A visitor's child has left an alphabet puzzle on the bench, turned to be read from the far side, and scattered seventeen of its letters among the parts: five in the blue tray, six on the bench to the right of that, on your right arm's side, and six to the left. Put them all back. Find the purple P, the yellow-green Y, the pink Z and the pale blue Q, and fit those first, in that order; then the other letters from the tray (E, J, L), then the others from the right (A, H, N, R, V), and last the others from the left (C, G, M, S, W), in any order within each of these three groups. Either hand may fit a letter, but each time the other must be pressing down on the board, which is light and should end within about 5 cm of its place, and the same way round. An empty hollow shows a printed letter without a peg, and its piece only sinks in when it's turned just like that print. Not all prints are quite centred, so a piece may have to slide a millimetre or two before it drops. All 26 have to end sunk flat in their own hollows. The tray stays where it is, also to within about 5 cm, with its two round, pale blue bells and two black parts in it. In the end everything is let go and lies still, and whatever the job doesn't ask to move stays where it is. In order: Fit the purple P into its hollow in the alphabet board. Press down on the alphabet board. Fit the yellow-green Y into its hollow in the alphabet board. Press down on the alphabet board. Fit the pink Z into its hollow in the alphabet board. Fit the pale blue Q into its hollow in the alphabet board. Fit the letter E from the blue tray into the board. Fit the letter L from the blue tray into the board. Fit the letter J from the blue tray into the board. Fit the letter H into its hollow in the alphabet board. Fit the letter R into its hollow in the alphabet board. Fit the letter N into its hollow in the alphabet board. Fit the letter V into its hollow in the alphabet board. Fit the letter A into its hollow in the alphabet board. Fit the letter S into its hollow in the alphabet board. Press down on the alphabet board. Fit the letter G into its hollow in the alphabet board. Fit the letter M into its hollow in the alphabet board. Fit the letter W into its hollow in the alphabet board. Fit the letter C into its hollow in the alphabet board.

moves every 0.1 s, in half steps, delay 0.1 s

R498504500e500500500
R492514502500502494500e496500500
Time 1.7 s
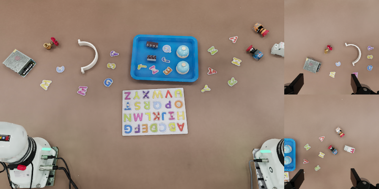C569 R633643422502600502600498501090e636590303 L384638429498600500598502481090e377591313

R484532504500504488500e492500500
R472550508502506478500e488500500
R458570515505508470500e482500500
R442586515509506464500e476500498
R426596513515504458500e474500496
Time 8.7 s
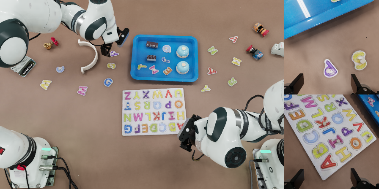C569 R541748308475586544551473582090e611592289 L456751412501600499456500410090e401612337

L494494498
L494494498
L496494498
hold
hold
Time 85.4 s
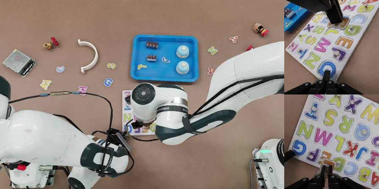C569 R499744312502600500589498545009e592605303 L475755306537569562556536425000e418598277

R490518496 L490528496
R490516498 L490528496
R488518498 L490528496
R490516498 L490528496
R490512500 L490528496
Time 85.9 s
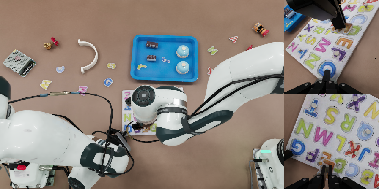C569 R499747311502600499589498546009e591606304 L475755306537569562556536425000e418598277

R490508502 L490528496
R488504502 L490528496
R488502502 L490528496
R492500502 L490528496
R494500500 L490528496
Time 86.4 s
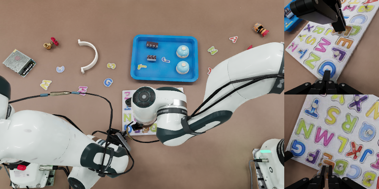C569 R498748311501600500589499546009e590607305 L475755306537569562556536425000e418598277

L490528496
L490528496
L490528496
L490528496
L490528496
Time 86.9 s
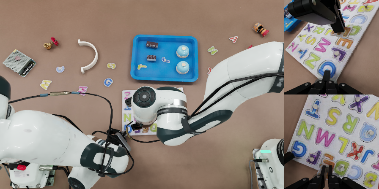C569 R498748311500600500589500545009e590607304 L475755306537569562556536425000e418598277

L490528496
L490528496
R502504500e496500494 L490528496
R504514496500500498492e488502482 L490528496
R506524494e477504462 L490528496
R506528494e471504442 L490528496
R502524492e469502427 L490528496
R498512494e475498426 L490528496
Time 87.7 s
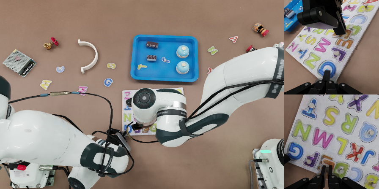C569 R499752311501600501590498544009e588608301 L475755306537569562556536425000e418598277

R494500496e485496440 L490528496
R494494498e493496460 L490528496
R494492498 L490528496
R496492500496496504492 L490528496
R498494500496496504492 L490528496
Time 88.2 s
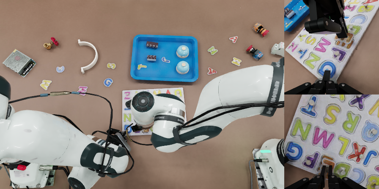C569 R498753311501600502589498545009e585608294 L475755306537569562556536425000e418598277

R498494498 L490528496
R500494496 L490528496
R502494494 L490528496
R502494494 L490528496
R504494496 L490528496
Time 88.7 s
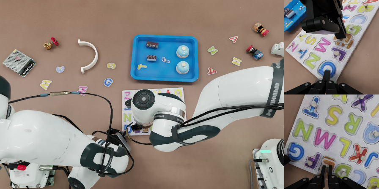C569 R497752311500600500589500546009e584608293 L475755306537569562556536425000e418598277

R506496500 L490528496
R506496500 L490528496
R506496500 L490528496
R506496500 L490528496
R506496500 L490528496
R504496500 L490528496
